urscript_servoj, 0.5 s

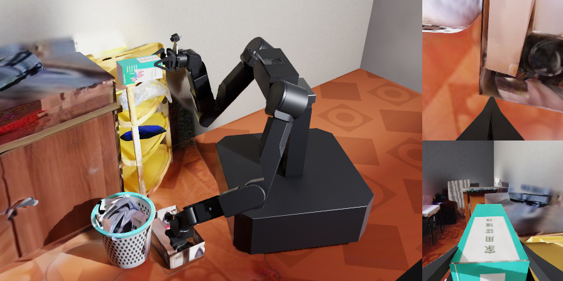R joints -41 2 12 -126 -13 -6 68, 577 -102 777, 94 33 13, 33 -94 -1, 62. L joints 25 -24 -30 51 -10 -43 -32, 557 280 118, 26 -6 -96, -88 -43 -21, 0. Torso joints 311. Base. Camera 610 1584 1538, -13 -82 -56, -99 15 0
servoj([-0.7085, 0.0274, 0.2053, -2.2075, -0.2312, -0.1089, 1.1785]) # right
rq_move(98) # right
servoj([0.4295, -0.4136, -0.5162, 0.8814, -0.1757, -0.7523, -0.5597]) # left
rq_move(255) # left
set_torso([0.311])
set_base([0.000, 0.000, 0.0000])

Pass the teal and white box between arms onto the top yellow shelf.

servoj([-0.7334, 0.0578, 0.1873, -2.2068, -0.0549, -0.1563, 1.2090]) # right
rq_move(125) # right
servoj([0.4327, -0.4119, -0.5167, 0.8794, -0.1761, -0.7518, -0.5595]) # left
set_base([0.000, 0.000, 0.0001])
